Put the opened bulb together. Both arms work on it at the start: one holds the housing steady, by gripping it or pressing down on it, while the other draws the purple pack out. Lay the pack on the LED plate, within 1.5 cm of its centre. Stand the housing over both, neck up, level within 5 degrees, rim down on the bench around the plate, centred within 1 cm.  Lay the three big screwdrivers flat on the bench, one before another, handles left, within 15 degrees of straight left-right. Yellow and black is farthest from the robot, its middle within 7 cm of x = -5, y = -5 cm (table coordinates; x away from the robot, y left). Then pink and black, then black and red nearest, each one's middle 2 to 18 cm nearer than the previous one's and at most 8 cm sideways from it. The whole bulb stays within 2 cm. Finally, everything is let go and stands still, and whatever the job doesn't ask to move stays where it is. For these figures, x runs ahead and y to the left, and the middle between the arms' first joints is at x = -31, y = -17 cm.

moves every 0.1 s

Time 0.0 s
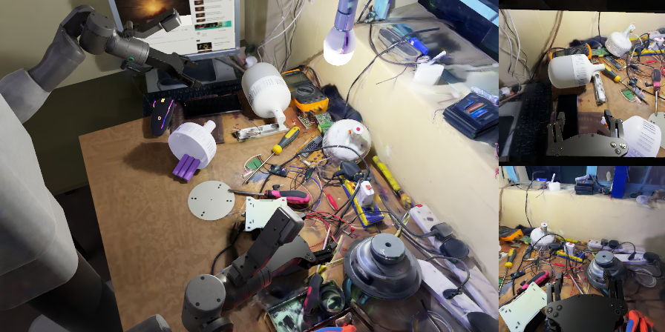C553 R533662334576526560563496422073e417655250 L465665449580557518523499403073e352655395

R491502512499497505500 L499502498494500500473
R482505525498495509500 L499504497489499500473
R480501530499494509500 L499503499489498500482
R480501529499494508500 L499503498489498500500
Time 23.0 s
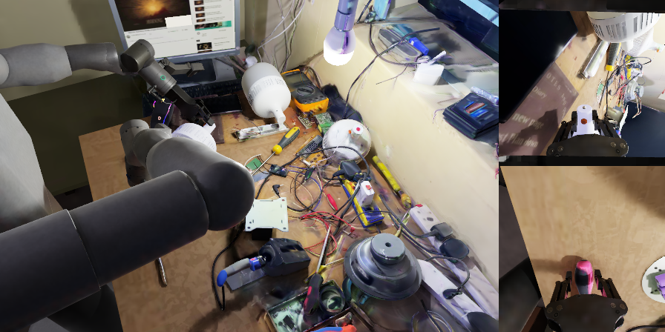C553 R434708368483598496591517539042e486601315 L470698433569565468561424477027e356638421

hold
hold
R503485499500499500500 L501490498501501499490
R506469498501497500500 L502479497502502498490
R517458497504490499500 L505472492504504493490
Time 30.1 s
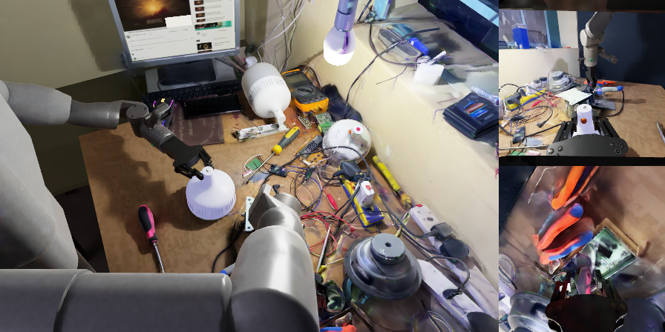C553 R532706311528592472412536531042e501590275 L474682380573494432432499427027e355649408

R501507499 L499505500
R501505499 L500503500
R500502500500500500460 L500502500
R500501501500500500460 L499502501
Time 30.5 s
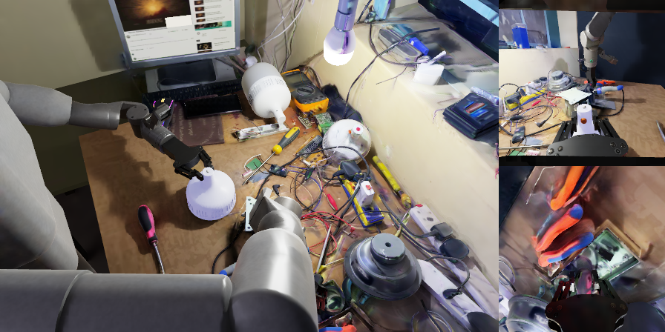C553 R533707310528592472412536531031e501591275 L474683380573494432432500427027e356649408

R500501501500500500471 L499502501
R500500501500500500471 L499502501
R500500501500500500471 L499502501
L499502500
L500502500
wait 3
L500501500501500500519
L500501500501500500519
L499500500500500500516
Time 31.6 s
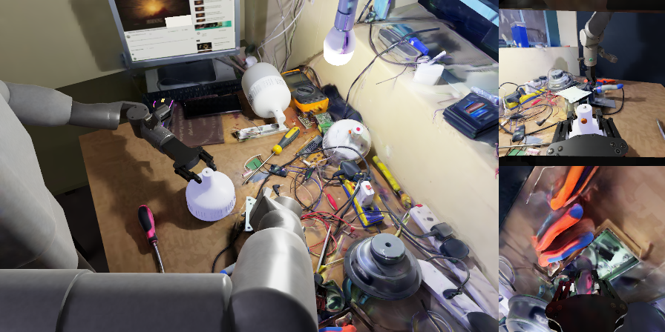C553 R533707310528592471412536531030e501591276 L474683380573495432432500427043e356649408

hold
hold
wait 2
R498485502 L494492508502501500500
R497470503500502500490 L489484516504502500500
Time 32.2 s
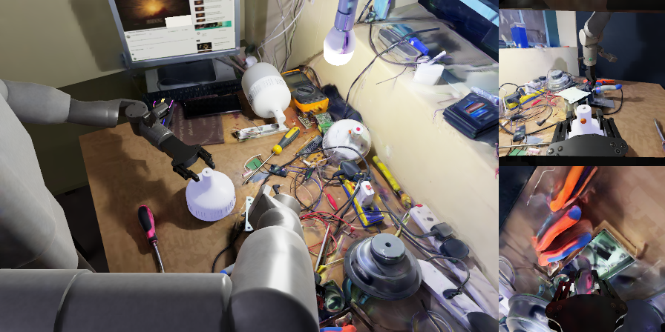C553 R531704311527592471412536531030e501589275 L473681382572496431431501428045e355648410

R496462507501505500490 L492484519507504499500
R494463511502507500490 L497488515509505499500
R491464512503508499490 L501488514511505499500
R497477508502504499490 L501491510507503499500
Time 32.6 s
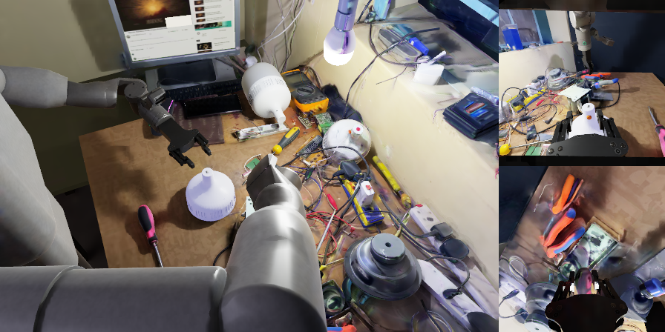C553 R528691314524593471415534541030e501581274 L471677388568504427427509433045e354643416

R492482511502507499490 L504493508507504499500
R483480515502513501490 L505495508510506500500
R487480516502510500490 L506494510510505500500e510487517
R487484516502512499490e498492507 L507495510511505500500e512486518
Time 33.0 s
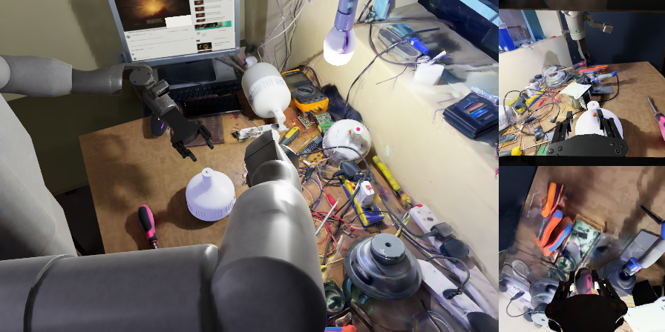C553 R521685320517594470423532555030e500576277 L472676391562514423422517440045e357640420

R479486518503516500490e498492510 L509496509514507499500
R485490516503510500490 L508495507509505499500
R486491515502510500490 L509496507509505499500
R479492518503516501490 L509499507513507500500
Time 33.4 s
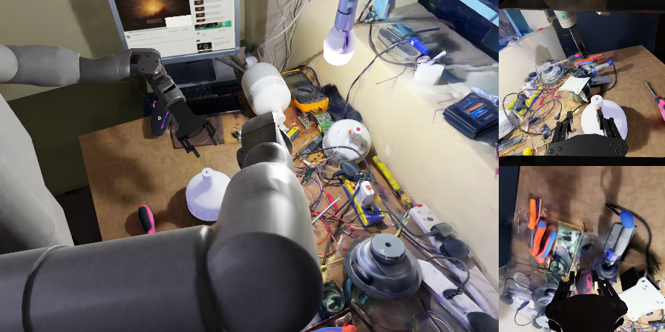C553 R512681326510595471435528571030e500573281 L474675393555526421417526451045e362637424

R487493514502510500490 L510495506509504499500e513488512
R487493513502509500490e496489511 L510495506509504499500e513486513
R478492517502515501490e495487514 L508500508513507501500
R484493514502510500490 L509496507509505500500
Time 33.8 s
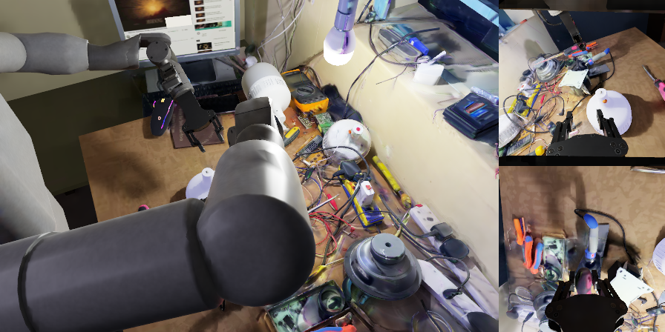C553 R504679332503596473449525582030e498570286 L477674396549538422414532461045e368632429

R483494511501509500490 L510496506508504499500
R474493514501513502490 L510499506511505500500e516487509
R477493514501511501490 L511496505510504500500e515485510
R477494512501510501490e494489511 L510497507510504500500
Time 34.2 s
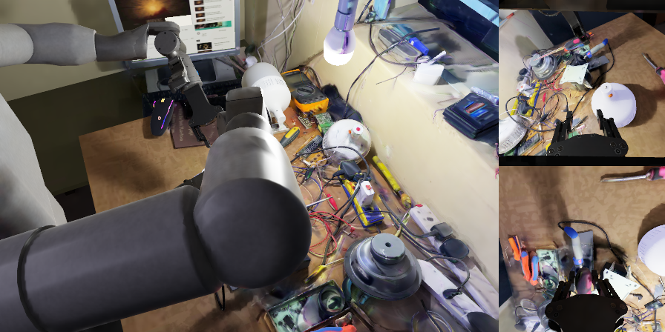C553 R495677338496597474463523590030e497569289 L481674398544548425411536471045e373629431

R471493512501512503490e493487512 L510498508511505500500
R474493511501511502490 L511497506510505500500
R474495509500510502490 L511497506510504500500e515485508
R468495510500511503490 L512498506510504500500e515482508
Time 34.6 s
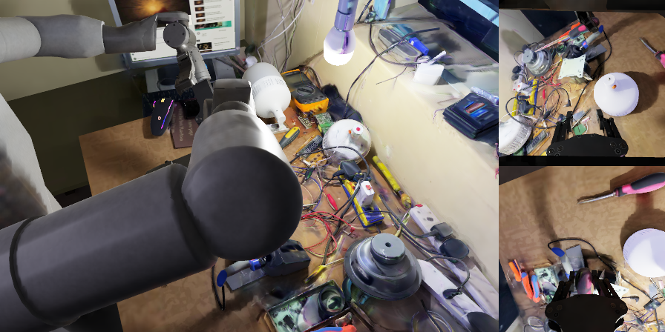C553 R485675341489596476476521595030e496566292 L484674400540558429410539481045e378626433

R465494510500511504490 L511497509511504500500
R479496505500506502490e495492508 L508497505507502500500
R478498505499506502490e494492509 L509497503507502500500
R473497505498509502490 L510500505510503501500
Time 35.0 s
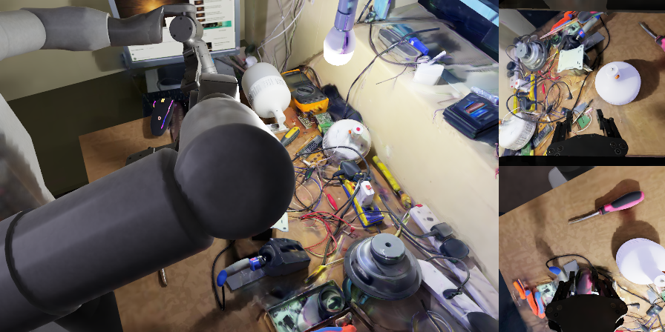C553 R472673345481596477490521597030e494564295 L487674403536568436409540491045e383621434

R465497507499510504490 L513497505511503500500e516483505
R478498505500506503490 L509497504506502500500e510482506
R478501505500508502490 L508499506508502500500
R470502508499513502490e497500508 L512502510512503501500
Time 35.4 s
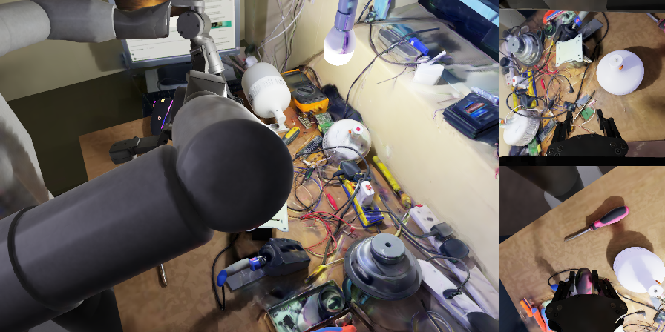C553 R461673347474595480504522598030e494565297 L490675405533576444408539499045e388616436

R469502507499511502490e497500509 L513499505510503500500
R472504508499511500490 L514500505511504500500
R468505510499515501490 L515505509514505500500e520482500
R475504506499510501490 L513501504510503500500e516482501
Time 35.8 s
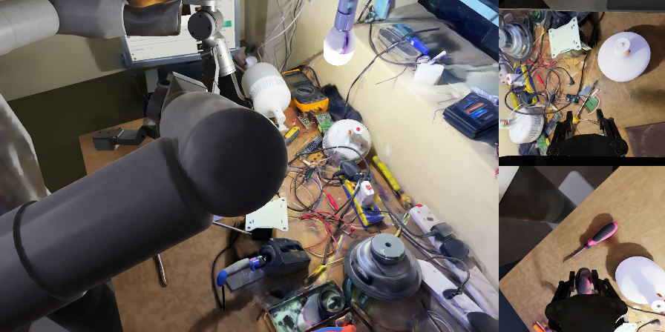C553 R449675351470594484522524595031e493567301 L495676408530584456408538510045e395613435

R478506506499511500490 L511502508511504500500
R473509510499516499490 L514506509514505500500
R469511510498518499490e505528505 L517507507516507500500
R471512511498518499490e505534504 L516507508516507500500e523485494
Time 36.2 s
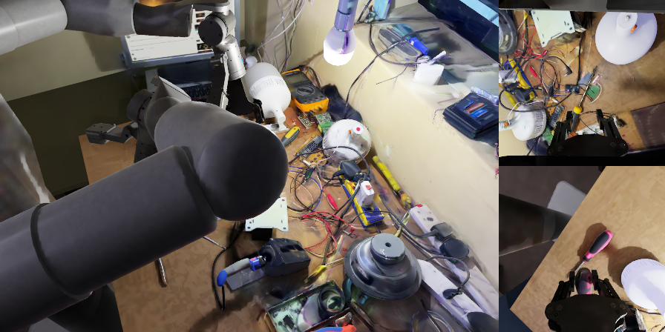C553 R439679355469595489545524586031e494575303 L500679411527592471409534525045e402609433

R471513511498518500490 L516507508516507500500e523484493
R473514510498518499490 L516507511517507500500
R473516510498518499490 L516508508516506500500
R473518510498518499490 L516509508516506500500
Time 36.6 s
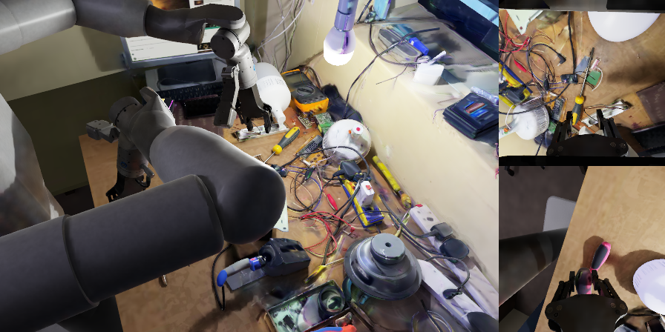C553 R430685360471595495568524570030e494590305 L506683416524597491412526540045e410605430

R473522511498518499490e492545507 L516509507515507500500
R473525511498518499490e488542509 L516508507515507500500e521490487
R484517506499510499490 L510504505509504500500e514489492
R487519504499507500490 L508503506509504500500
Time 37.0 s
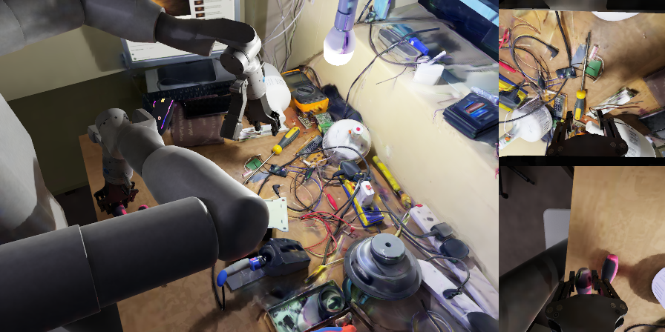C553 R422693363472596499581524554030e490604308 L511686418524597506416518551045e417603426

R490523506499508499490e491506512 L509504507509503500500
R489524504499508500490e491500515 L509504502508504500500
R496521503499506498490 L508502503506503500500
R499512502499503498490 L505501503504502500500
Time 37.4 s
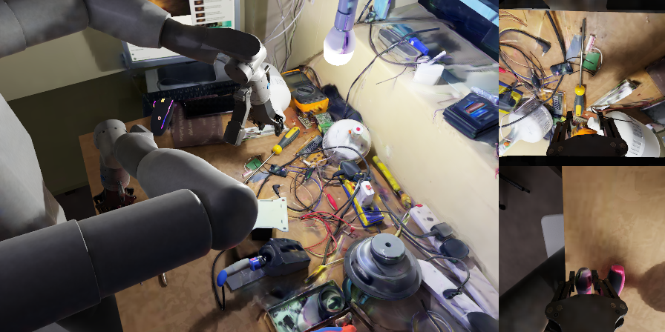C553 R418701365473596500586524546030e487606312 L513688420524596514418512556045e420602423

R498510501 L506501503504502499500
R499511501500501500490e497498505 L506502503505502499500e507493494
R499512500e497497505 L506502502505502500500e508493493
R501509500 L506500503505502500500
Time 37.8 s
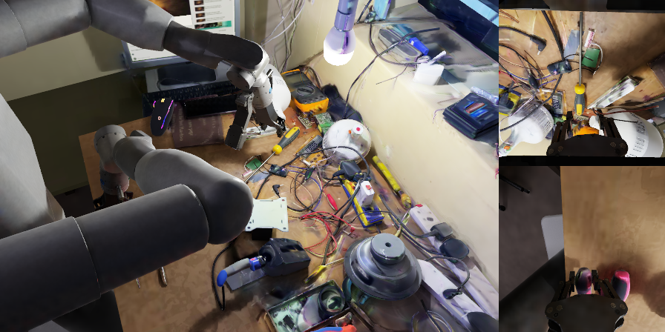C553 R417705365473596500586524545030e486607314 L515690421524595519419509558045e423601421

R502508501 L505500503504502500500
R500507500500501500490 L505501502504502500500
R500508500 L505501502504502499500
R500508500 L505501501503502499500
